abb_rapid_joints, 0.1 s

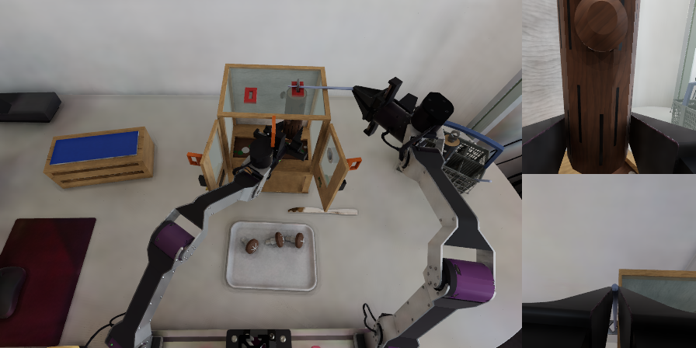R joints -7 105 82 24 -44 92, 540 -245 369, 81 58 0, 0 1 -100, 6. L joints -35 140 101 39 -2 -1, 561 -108 212, 84 -54 1, -54 -84 0, 51. Camera 5 1 848, 52 -1 -85, -1 -100 1
T_ROB_R: MoveAbsJ [-6.9,105.0,82.4,24.4,-43.9,92.5], vmax, fine, tool0;
T_ROB_R: g_MoveTo 5.8;
T_ROB_L: MoveAbsJ [-35.5,140.4,101.0,39.0,-1.8,-1.1], vmax, fine, tool0;
T_ROB_L: g_MoveTo 51.4;

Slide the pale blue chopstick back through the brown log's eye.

T_ROB_R: MoveAbsJ [-5.7,104.7,81.9,24.5,-42.6,92.3], vmax, fine, tool0;
T_ROB_R: g_MoveTo 0.0;
T_ROB_L: MoveAbsJ [-35.5,140.4,101.1,39.0,-1.8,-1.1], vmax, fine, tool0;
T_ROB_L: g_MoveTo 10.3;
